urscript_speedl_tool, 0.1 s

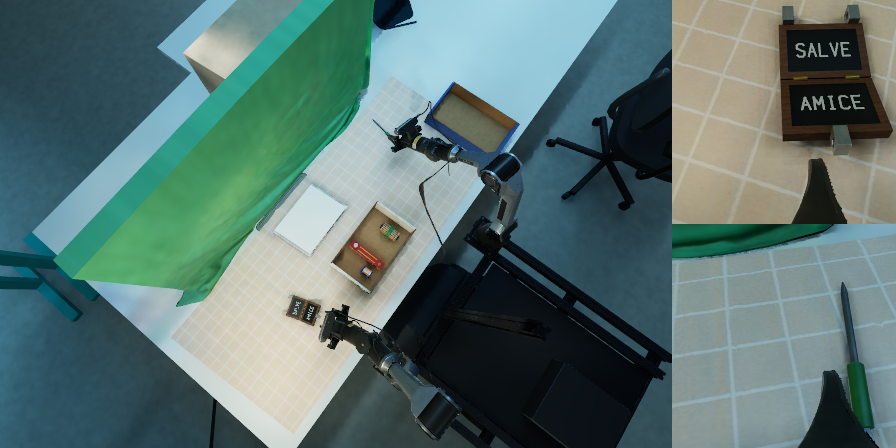R 236 1157 612, -53 61 59, 74 1 67, 36. L -30 1140 -98, -59 78 22, 35 1 94, 44. Camera 1218, 0 98 21, 100 0 0

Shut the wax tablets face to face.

speedl(in_tool([-0.009, 0.010, 0.026, 0.00, 0.00, 0.00]), a=5) # right
rq_move(165) # right
speedl(in_tool([0.000, 0.000, 0.000, 0.00, 0.00, 0.00]), a=5) # left
rq_move(144) # left
